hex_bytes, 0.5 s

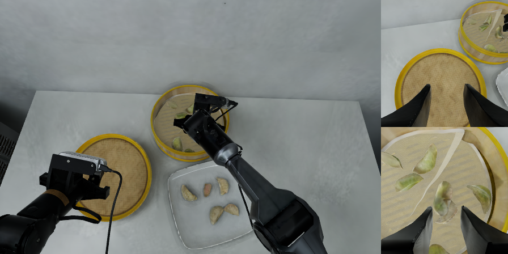R 22 687 333, 3 90 44, 99 4 -15, 35. L -236 563 157, 12 73 67, 98 3 -21, 39. Camera 777, 0 90 43, 100 1 0

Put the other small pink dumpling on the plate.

83E7B98867C6821869A418008008008008008009DE
